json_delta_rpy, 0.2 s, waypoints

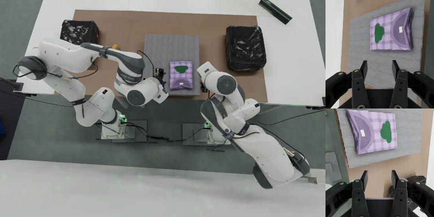R 186 -199 285, 51 4 -86, 86 -8 50, 50. L 177 22 281, 62 -30 -73, -77 -7 -63, 51. Camera -221 8 1101, 25 1 -97, 5 -100 0

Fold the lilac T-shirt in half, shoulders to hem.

{"done": true}
